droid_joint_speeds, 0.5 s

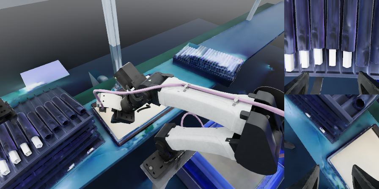R joints 12 46 32 -42 -17 -39, 207 -137 279, 47 39 -79, 78 -60 17, 40. L joints -11 100 91 -70 -4 -19, 357 173 326, 20 4 -98, 15 -99 -1, 59. Camera -115 1 755, 52 -44 -73, -64 -77 1

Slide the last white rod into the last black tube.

done
